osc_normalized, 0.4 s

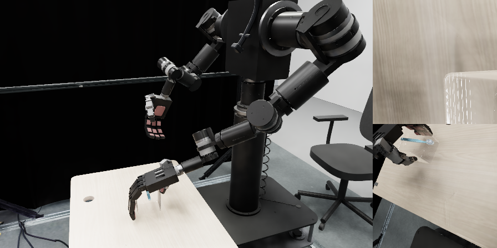R 463 -231 258, 87 30 -39, -40 -1 -91, 80, tips -30 90 162, -5 172 196, -10 196 172, -8 216 143. L 550 146 58, 27 -81 -52, -66 -55 51, 107, tips -33 -92 162, 31 -208 206, 26 -232 180, 24 -250 149. Camera 787 1213 804, -31 -89 -34, -94 33 0

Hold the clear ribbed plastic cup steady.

[0.000, 0.000, 0.000, 0.000, 0.000, 0.000, -0.36, 0.000, 0.000, 0.000, 0.000, 0.000, 0.000, 0.000, 0.000, 0.000, 0.000, 0.000, 0.000, -0.048, 0.005, 0.003, 0.002, -0.004, -0.002, -0.91, 0.000, 0.000, 0.000, 0.121, -0.054, 0.031, 0.126, -0.062, 0.031, 0.126, -0.060, 0.025]
